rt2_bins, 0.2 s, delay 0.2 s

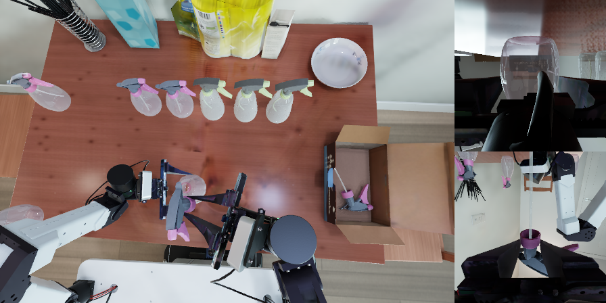R 281 -57 297, 25 96 -9, -97 25 -5, 29. L 316 2 57, 9 -97 -25, 100 9 1, 77. Camera 310 -146 713, 18 7 -98, 6 -100 -6

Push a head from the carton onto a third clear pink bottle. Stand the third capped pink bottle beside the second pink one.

0 134 142 120 129 127 128 255 128 128 128 128 128 128 150
